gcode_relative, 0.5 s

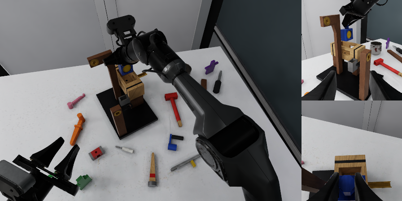R 566 -44 231, 66 27 -70, 34 -94 -3, 16. L 278 119 220, 84 -55 -5, -55 -84 -1, 40. Camera 81 -54 646, 57 -9 -81, -16 -99 0

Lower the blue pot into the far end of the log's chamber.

T1 G91 G1 X5.7 Y5.4 Z-9.8 A-0.1 B-1.2 C0.4 S0.0
T2 G91 G1 X0.0 Y-0.1 Z-0.7 A0.1 B0.2 C0.0 S38.7
